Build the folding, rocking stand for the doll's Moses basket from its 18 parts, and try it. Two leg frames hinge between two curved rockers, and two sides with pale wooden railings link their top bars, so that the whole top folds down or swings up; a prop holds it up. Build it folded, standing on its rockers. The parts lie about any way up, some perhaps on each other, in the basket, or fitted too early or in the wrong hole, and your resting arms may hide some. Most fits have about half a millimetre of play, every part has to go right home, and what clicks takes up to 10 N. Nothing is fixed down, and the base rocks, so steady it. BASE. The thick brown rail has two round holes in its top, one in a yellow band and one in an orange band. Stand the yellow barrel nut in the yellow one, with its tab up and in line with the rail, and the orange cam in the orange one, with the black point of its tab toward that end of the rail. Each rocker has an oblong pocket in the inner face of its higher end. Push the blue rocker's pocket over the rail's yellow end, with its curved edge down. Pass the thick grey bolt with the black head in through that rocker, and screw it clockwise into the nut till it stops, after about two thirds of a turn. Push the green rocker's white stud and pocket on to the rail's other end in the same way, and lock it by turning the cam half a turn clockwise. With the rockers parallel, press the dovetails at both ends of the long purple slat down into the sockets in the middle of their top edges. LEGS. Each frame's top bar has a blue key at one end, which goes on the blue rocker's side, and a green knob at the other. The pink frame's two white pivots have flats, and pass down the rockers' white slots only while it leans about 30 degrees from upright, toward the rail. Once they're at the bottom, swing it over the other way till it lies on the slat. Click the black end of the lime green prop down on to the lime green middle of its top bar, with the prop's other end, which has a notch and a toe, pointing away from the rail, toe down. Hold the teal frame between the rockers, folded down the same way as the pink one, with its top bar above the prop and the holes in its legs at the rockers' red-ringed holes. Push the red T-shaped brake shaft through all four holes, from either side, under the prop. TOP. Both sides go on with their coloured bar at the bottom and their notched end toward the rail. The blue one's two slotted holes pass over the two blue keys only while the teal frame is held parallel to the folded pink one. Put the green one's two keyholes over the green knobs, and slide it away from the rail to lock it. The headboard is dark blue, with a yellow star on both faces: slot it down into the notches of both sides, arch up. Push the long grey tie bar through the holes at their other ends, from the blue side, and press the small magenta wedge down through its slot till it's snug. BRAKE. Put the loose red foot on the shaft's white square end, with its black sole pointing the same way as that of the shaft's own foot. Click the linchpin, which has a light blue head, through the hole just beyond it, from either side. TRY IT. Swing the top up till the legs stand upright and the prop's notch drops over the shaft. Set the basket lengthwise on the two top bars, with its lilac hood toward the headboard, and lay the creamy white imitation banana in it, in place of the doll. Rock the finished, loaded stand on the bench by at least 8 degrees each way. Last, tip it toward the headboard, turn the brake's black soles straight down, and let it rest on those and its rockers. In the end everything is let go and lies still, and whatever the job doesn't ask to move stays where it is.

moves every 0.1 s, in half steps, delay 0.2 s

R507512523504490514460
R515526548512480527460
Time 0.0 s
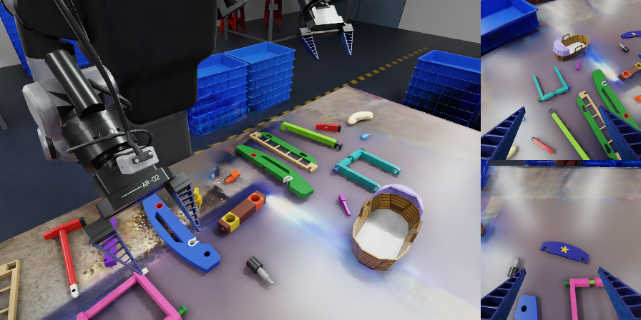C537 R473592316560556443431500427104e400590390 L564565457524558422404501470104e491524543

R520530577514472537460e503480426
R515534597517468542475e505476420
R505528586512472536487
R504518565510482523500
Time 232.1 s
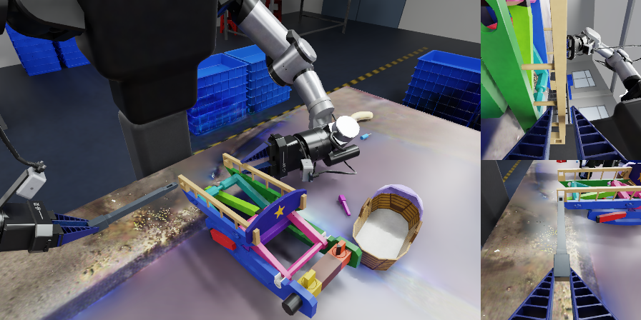C537 R425614347569550553566487426022e359524349 L498609388411503454491401511022e536570463

L499500502500500500492
L499500502500500500492
L500500503502500501492
hold
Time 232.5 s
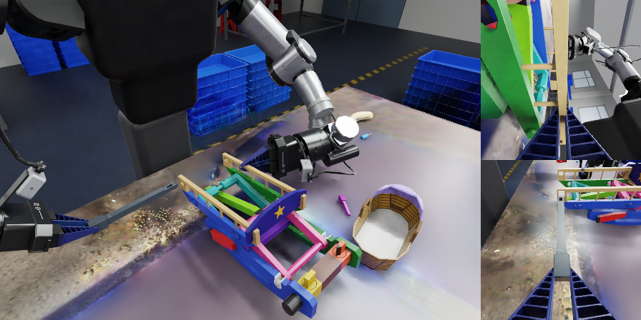C537 R425614347569550553566487426022e359524349 L498609388411503454491401510009e536570463

hold
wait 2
R504502501500500497490
R509504502
R517504511
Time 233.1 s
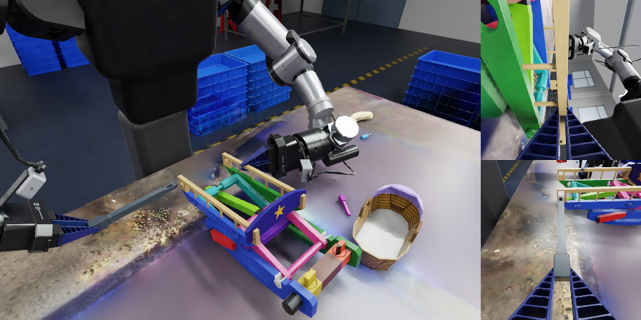C537 R425614347569550553566487426022e359524349 L497609388411503454492401510009e536570464

R522502518
R525498523
R524498522
R524498522
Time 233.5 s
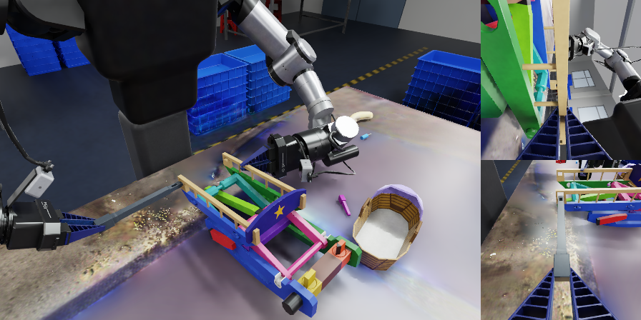C537 R428615349569549553566486426022e359524349 L497609388411503454492401510009e536570464

R524498522
R516498513
R506498505
hold
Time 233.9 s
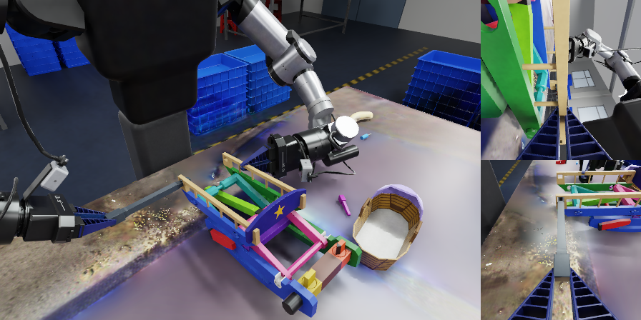C537 R432615353569549553566486426022e359523349 L498609388411503454492401510009e536570464

hold
R505500504
R508500506
R511498509
R511498509
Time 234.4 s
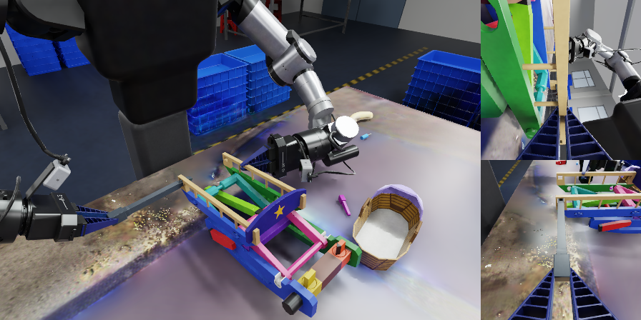C537 R433615354569549553566486426022e359523349 L498609388411503454492401510009e536570464

R508498506
R508500506
R508500506
R505500507
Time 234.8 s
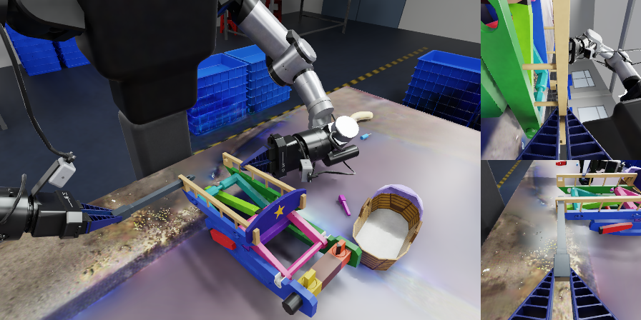C537 R434614355569549553566486426022e359523349 L498609388411503454492401510009e536570464

hold
hold
hold
R517500517
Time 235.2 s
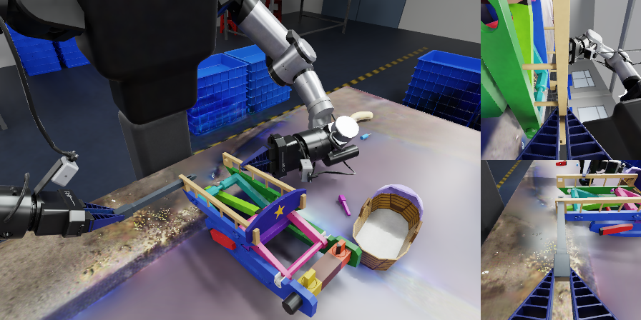C537 R435614356569549553566486426022e359523349 L498609388411503454492401510009e536570464

R535500530
R543498539
R541498541
R541498541500500497490
R541498541
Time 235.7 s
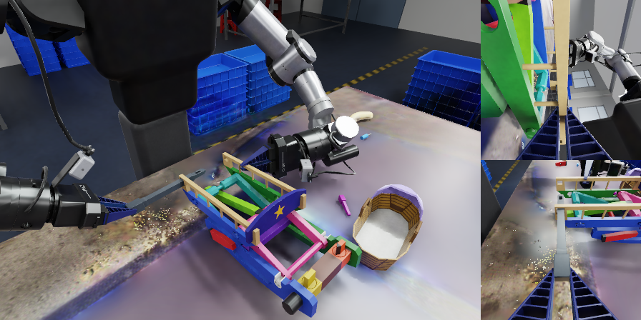C537 R441615361569550553566486426022e359523349 L498609388411503454492401510009e536570464

R543498542
R543498542
R526498526
R510498510
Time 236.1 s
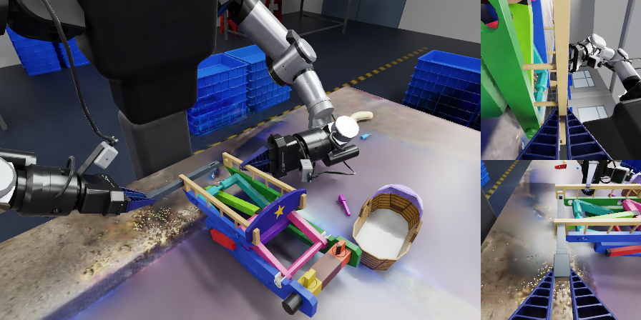C537 R450614369570549552566485426022e360525348 L498609388411503454492401510009e536570464

hold
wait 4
R502500501497500503490
R502500501
hold
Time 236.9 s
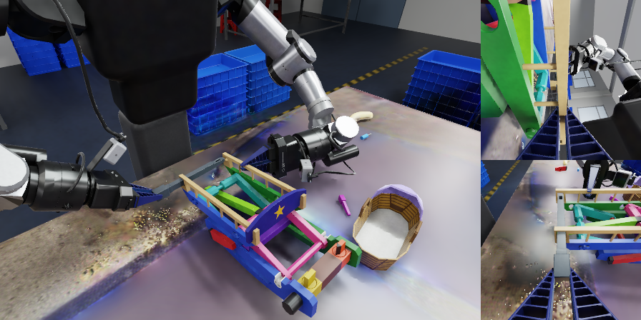C537 R452614371570549552566485426022e361525347 L498609388411503454492401510009e536570464

hold
hold
R502500501
R502500504
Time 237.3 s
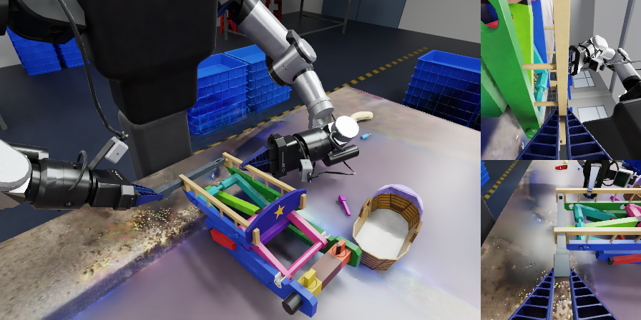C537 R452614371569550552566485426022e361525347 L498609388411503454492401510009e536570464

R505498507
R507500508
R509500508
R510500510
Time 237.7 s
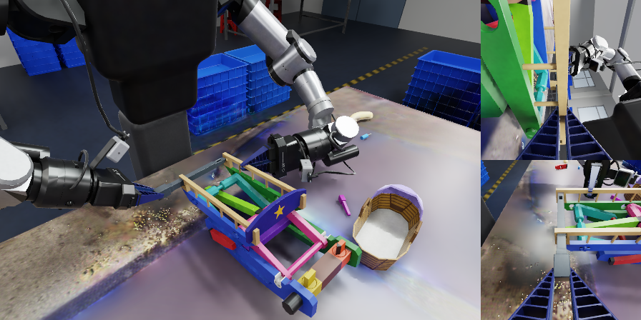C537 R453614372569550552566485426022e361525347 L498609388411503454492401510009e536570464

R512498510
R510498510
R510500510
R511500512
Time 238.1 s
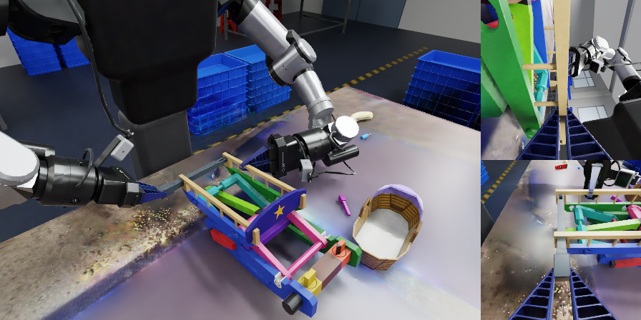C537 R454614373569550552566485426022e362525347 L498609388411503454492401510009e536570464

R511500509
R511498509
R511498509
R510500510
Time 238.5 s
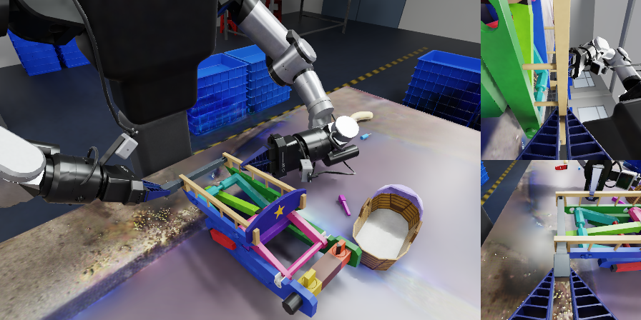C537 R456614375569550552566485426022e363526346 L498609388411503454492401510009e536570464

R510500510
R511498512
R511498509
R509500508
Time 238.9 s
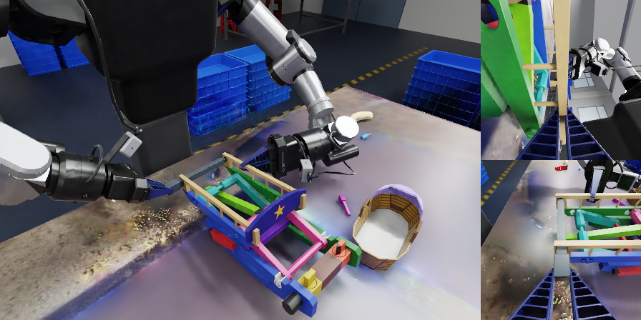C537 R458614376569550552566485426022e363527346 L498609388411503454492401510009e536570464

R509500508
R509500508
R500500500
R500500500
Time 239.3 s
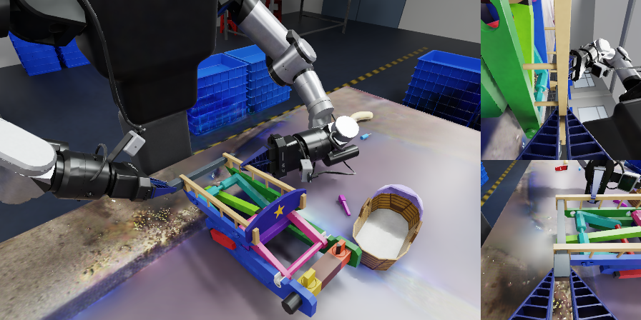C537 R459614377569551552566486426022e364527346 L498610388411503454492401510009e536570464

hold
hold
hold
hold
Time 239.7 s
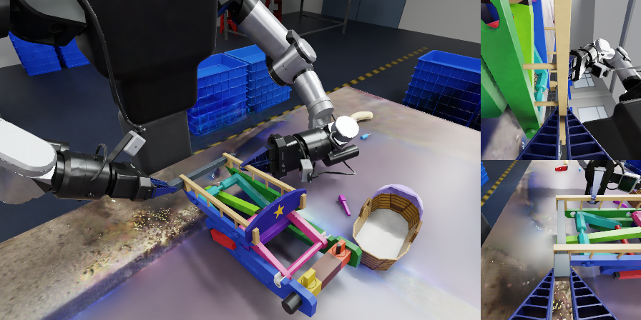C537 R459614377569550552566485426022e364527346 L498609388411503454492401510009e536570464

R502498501499502502490
R505498504
R505500504
R506500505
R508500506
R506500505
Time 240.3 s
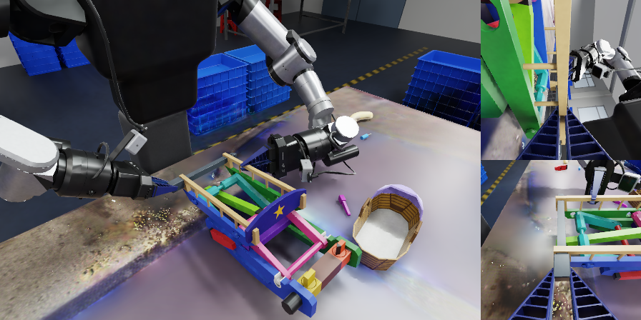C537 R459614378569551551566485426022e364527346 L498609388411503454492401510009e536570464

R505498504
R500500500
hold
hold
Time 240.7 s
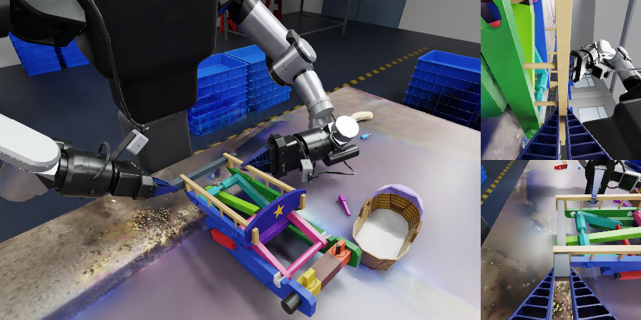C537 R460615378569551551566485426022e364527345 L498610388411503454491401509009e536570464

hold
hold
L498500499500500500520
L498500499500500500520
L500502500500500500516
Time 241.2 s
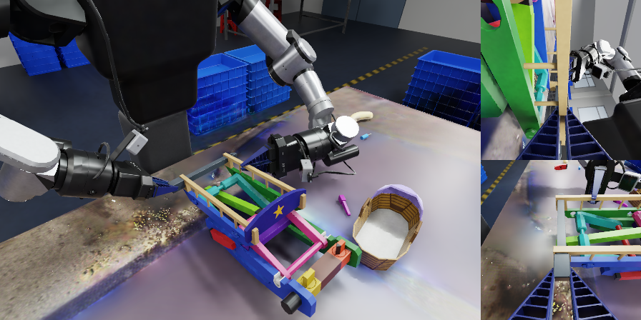C537 R459615378569551551566485426022e364527345 L498609388411503454492401510010e536570464

L504504501
L503504500
hold
hold
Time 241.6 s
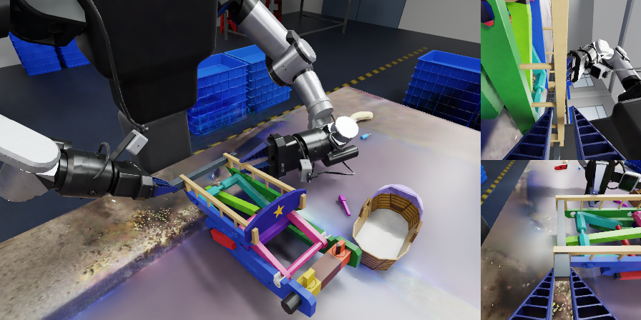C537 R460615378569551551566485426022e364527345 L497609388411502454492401510028e535570463

L521502512
L542502521
L549500522
L545498518
L545506511497492485508
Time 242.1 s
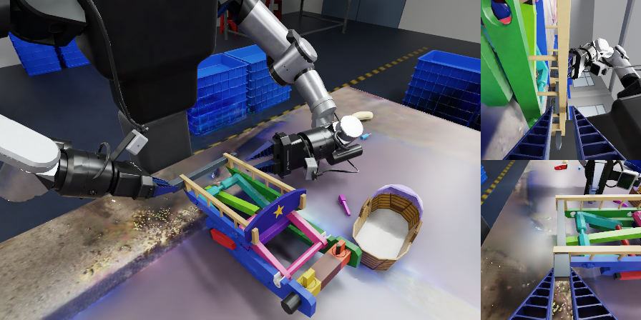C537 R460615378569551551565485426022e364527345 L503610392411503455492401510028e537569464

L549514503493486471508
L561518508488482454505
L571524508485478445500
L575522512484476443500
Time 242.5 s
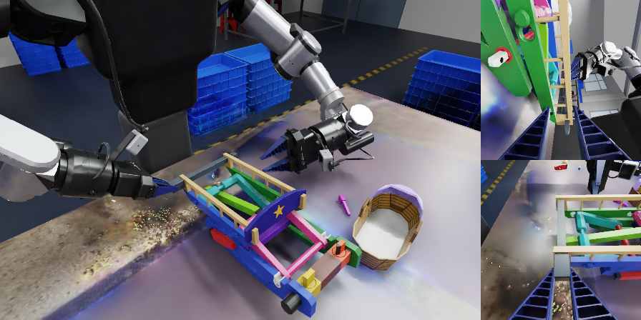C537 R460615378569551551565485426022e364527345 L513612393416515448476404512035e540565470

L571524511484476443500
L572524509484476443500
L572522509484478443500
L574522510485476445500e471498574
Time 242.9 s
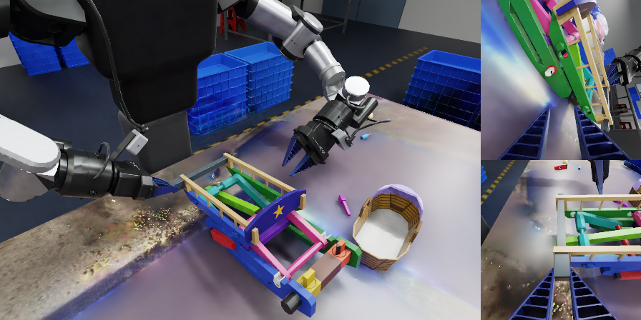C537 R460615378569551551565485426022e364527345 L530618394439539431436424513035e544558489

L575522509485476445500e461512568
L575520506483474445500
L575522509484474443500
L567522510486476450500
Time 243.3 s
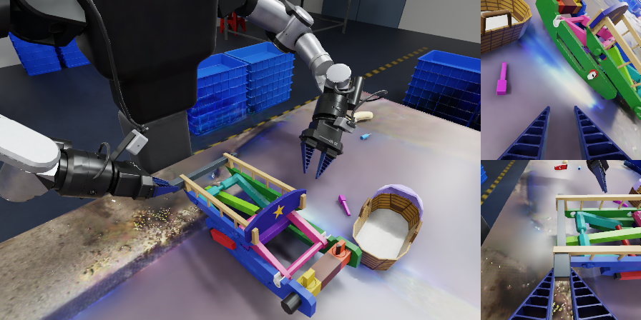C537 R460615378569551551565485426022e364527345 L547623395472550418409459506035e538557503

L563520507486478453500e427564524
L545514505491484467500e427568511
L529506505494490482500
L514498501498496493500
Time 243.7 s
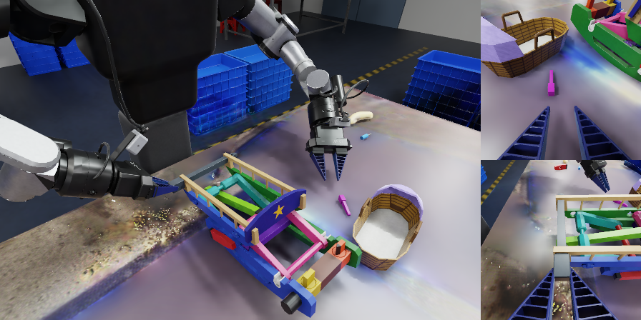C537 R460615378569551551565485426022e364527345 L561628397506546411400497492035e527565510

L506502502
hold
hold
hold
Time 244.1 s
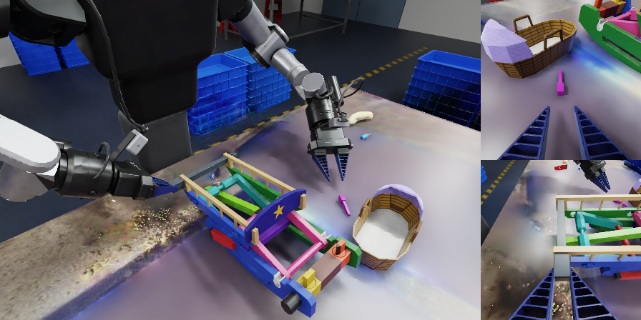C537 R460615378569551551565485426022e364527345 L563627396509544411400500490035e522571508

L505516471498500499500
L509530441
L503526438
L505520455e483536448
L503512474e480528464
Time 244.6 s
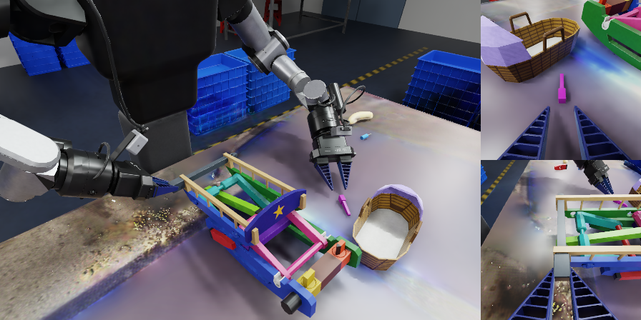C537 R460615378569551551565485426022e364527345 L564631390509544411400501490035e521575503

L503502484
L505500494497500500464
L498500496497500500464
L500500497497500500478
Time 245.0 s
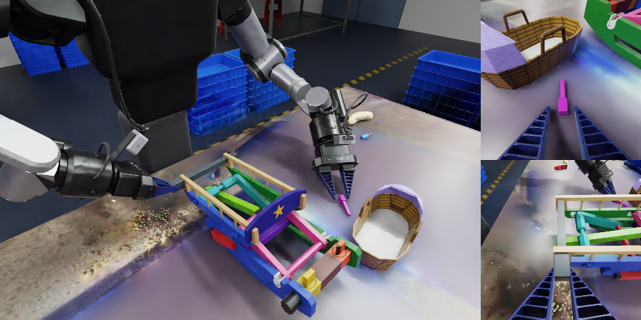C537 R460615378569551551565485426022e364527345 L565634385509544411401500490022e520579497

L500500497498500499489
L498500499498500499489
L498500499499502502489
hold
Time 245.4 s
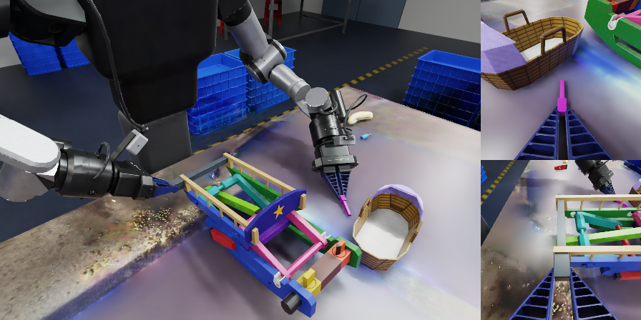C537 R460615378569551551565485426022e364527345 L565634385510544410401500489011e519579496

hold
hold
hold
L500478500
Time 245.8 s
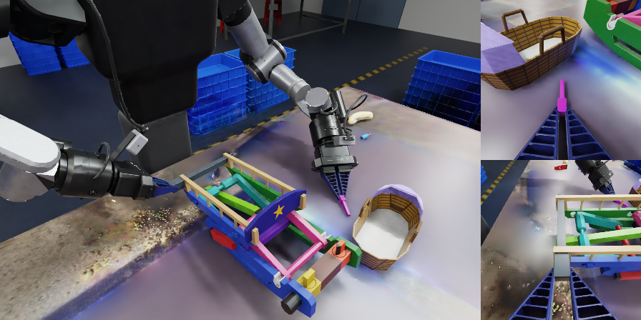C537 R460615378569551551565485426022e364527345 L564634385509544410400500490011e520579497

L500456500500500500490
L489452504505502497490
L477462507509506495490
L453460511520514491490
L438454517530518485490
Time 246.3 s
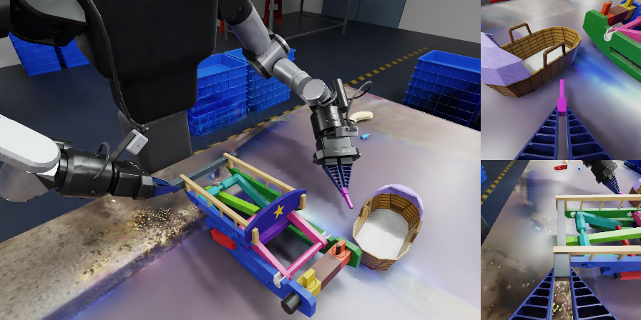C537 R460615378569551551565485426022e364527345 L564626385509546411400501490011e523576500

L415442519535522479490
L403440525540526479490
L403438522540528479490
L410442520539526477490
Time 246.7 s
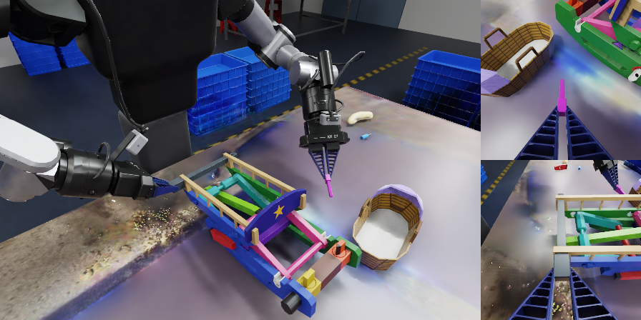C537 R460615378569551551565485426022e364527345 L551618390505565424401512504011e528569503

L415450514539526477490
L423452507538526479490
L423454503538526479490
L415456501540526479490
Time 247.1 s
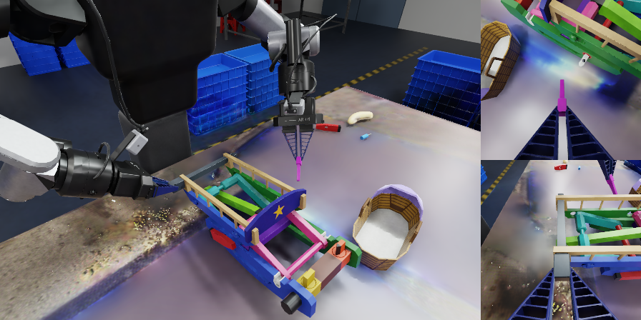C537 R460615378569551551565485426022e364527345 L533608395504584447406521526011e538564491

L420462507535524479490e526448349
L426468515529520483490e533400373
L431474535531520481490
L433474541532520479490
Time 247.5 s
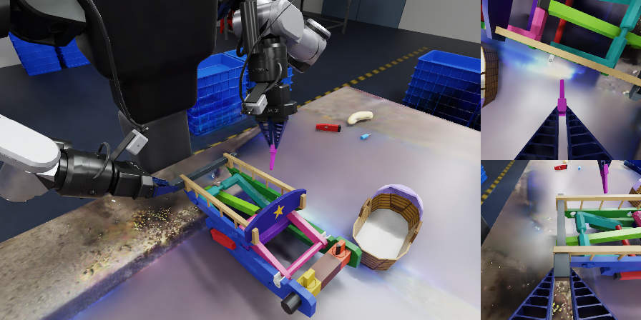C537 R460615378569551551565485426022e364527345 L514600398509596473415522549011e545553458

L420474539539524477490e455376351
L411472531544528474490e412380337
L429486518536524478490
L449504513528516481490
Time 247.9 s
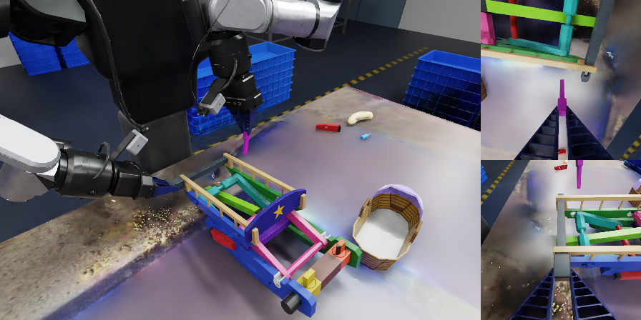C537 R460615378569551551565485426022e364527345 L499596406519598495426518565011e542534436

L475508508516506490490e454484461
L494502501e486486489
L504498498
hold
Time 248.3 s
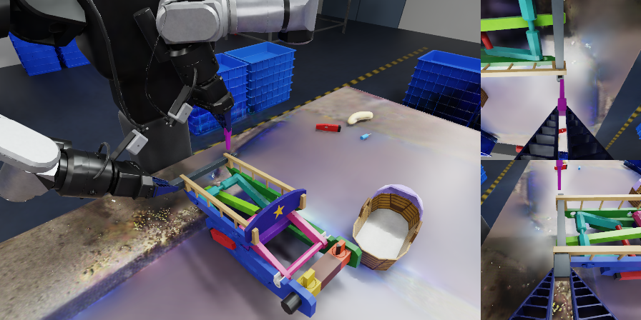C537 R460615378569551551565485426022e364527345 L490596408528596508435513575011e528526419

hold
L503502500
L503506500498500499490
L503508500e495468496
L502508501500500497490e494458495
L507504498
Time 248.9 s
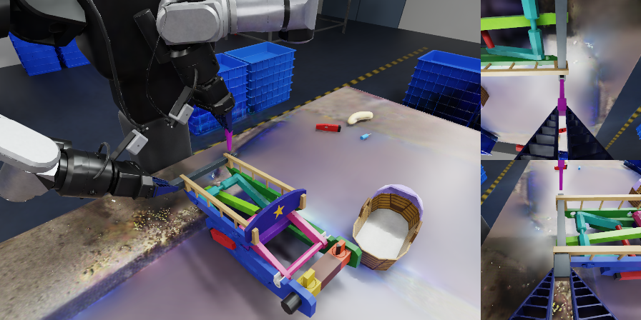C537 R460615378569551551565485426022e364527345 L490596408529595508435513575011e528524419

L503506500
L500506500e491468495
L500506500e487456494
L505504497
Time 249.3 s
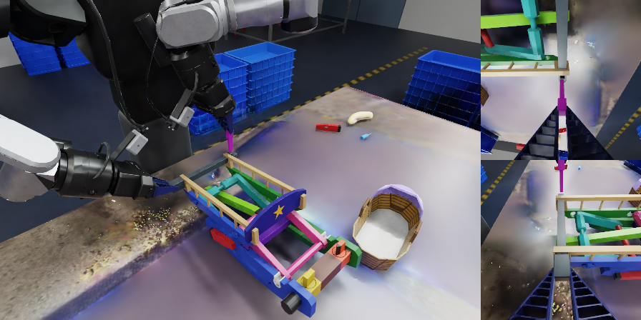C537 R460615378569551551565485426022e364527345 L490598408529595508435514574011e527519418

L503506500
L500508500e488476496
L498508499e485470496
L504502498
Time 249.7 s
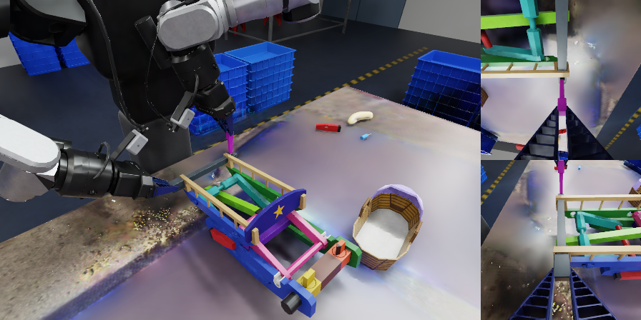C537 R460615378569551551565485426022e364527345 L490599408530595508435514574011e526514418

hold
L500502500
L500506500
L501506498
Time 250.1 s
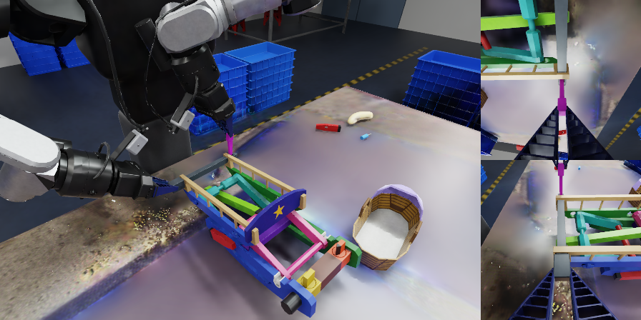C537 R460615378569551551565485426022e364527345 L491600408530595508435515574011e525511418

L500506500e490486497
L500508500e488486496
L500506500
L498508499
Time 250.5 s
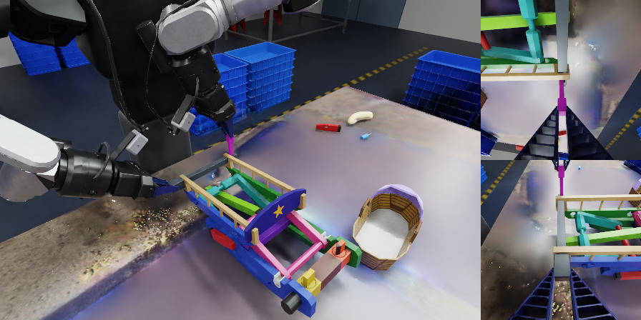C537 R460615378569551551565485426022e364527345 L491600408530595508435515574011e524510418

L500500500
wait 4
L498502499
L497502500
hold
L497502500
L496502499
L494504501
L494504501
L497502500
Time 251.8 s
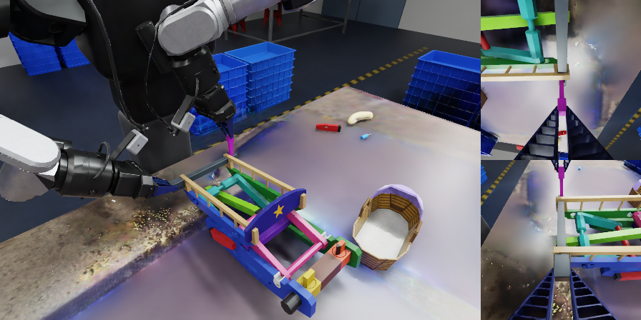C537 R460615378569551551566485426022e364527345 L491601408530595508435515575012e524509417

hold
L496500499
L498504499
L498506499
L498506499
L498506499
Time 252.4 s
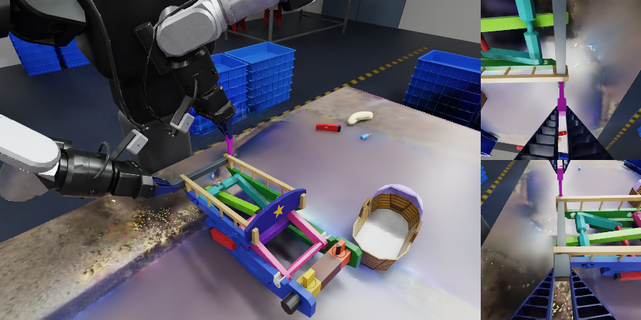C537 R460615378569551551565485426022e364527345 L491601408531595508435515575012e523509417

L498508499
L498508499
L498508499
L498508499
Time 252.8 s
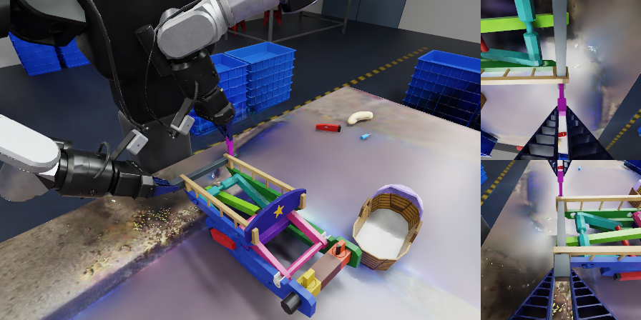C537 R460615378569551551565485426022e364527345 L491602408531595508435515575012e523510417

L498508499
L498508499
L498508499
L498508499
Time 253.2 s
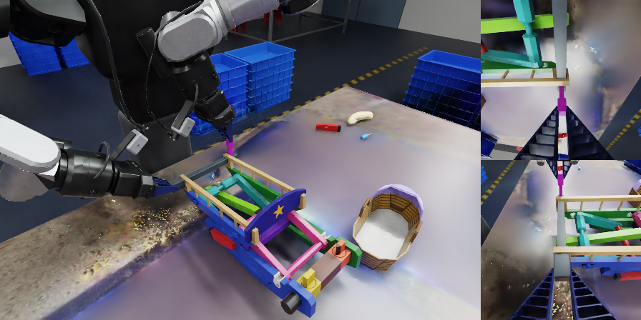C537 R460615378569551551565485426022e364527345 L491604407531595508435515575012e523511417

L500508500
L498508499
L498508499
L498508499
